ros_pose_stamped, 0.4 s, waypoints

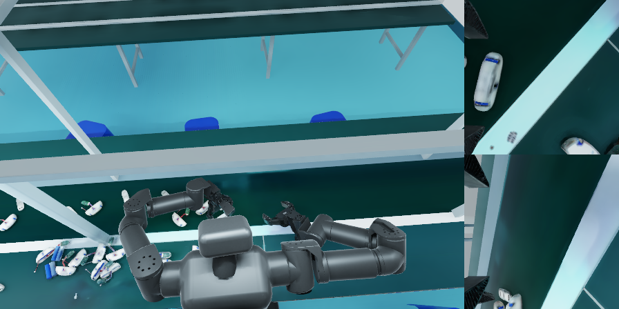R 341 -228 122, 62 36 -70, -50 87 1, 108. L 351 17 47, -18 -16 -97, -65 76 0, 108. Camera -124 -33 1388, 54 -2 -84, -6 -100 -2
right_pose: {position: {x: 0.3414, y: -0.2277, z: 0.1216}, orientation: {x: -0.236, y: 0.890, z: 0.102, w: 0.375}}
right_gripper: {position: 0.1080}
left_pose: {position: {x: 0.3513, y: 0.0169, z: 0.0469}, orientation: {x: 0.342, y: -0.932, z: 0.044, w: 0.114}}
left_gripper: {position: 0.1080}

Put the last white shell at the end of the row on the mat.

right_pose: {position: {x: 0.3414, y: -0.2276, z: 0.1217}, orientation: {x: -0.236, y: 0.890, z: 0.103, w: 0.376}}
left_pose: {position: {x: 0.3518, y: 0.0173, z: 0.0391}, orientation: {x: 0.257, y: -0.958, z: 0.031, w: 0.120}}
